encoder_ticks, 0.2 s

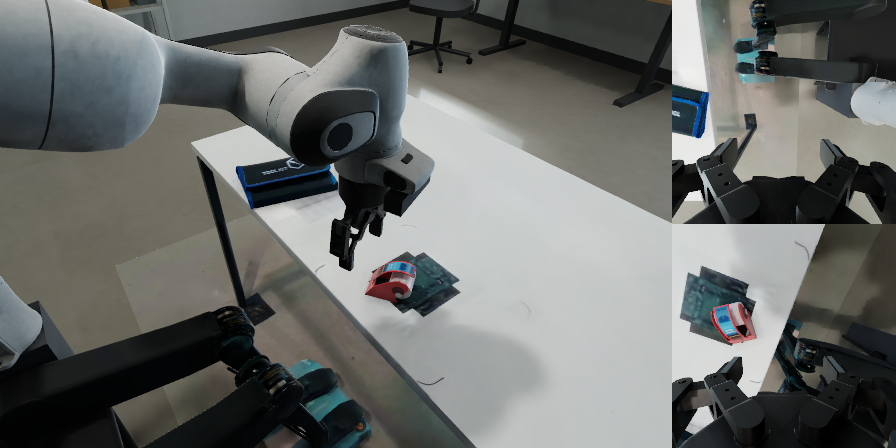R joints 3 7 1 -108 1 115 26, 590 -202 190, 1 1 -100, -92 -39 -1, 85. L joints 0 -43 0 -137 0 97 45, 333 247 316, 4 0 -100, -100 1 -4, 85. Camera 272 -602 668, 43 63 -64, 83 -56 0
2080,2125,2065,817,2055,3360,2343,85,2045,1561,2049,486,2045,3150,2565,85

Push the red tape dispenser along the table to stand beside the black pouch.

2084,2310,2072,995,2037,3360,2270,85,2045,1561,2049,486,2045,3150,2565,85
